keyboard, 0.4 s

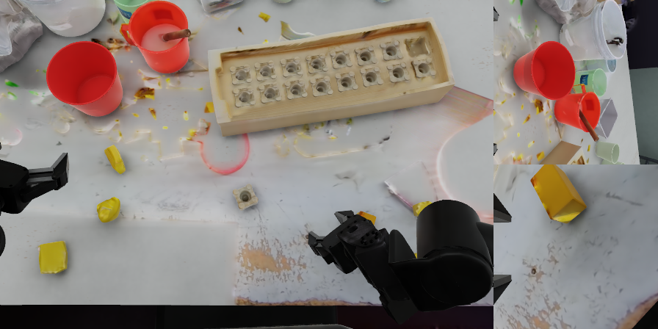R 146 791 90, -20 92 35, -81 4 -59, 53. L -339 650 209, 19 57 80, 97 4 -25, 107. Camera 857, -1 97 26, 100 1 0

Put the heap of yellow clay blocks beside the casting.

R> d43 f1 s16 k5 q3 l3
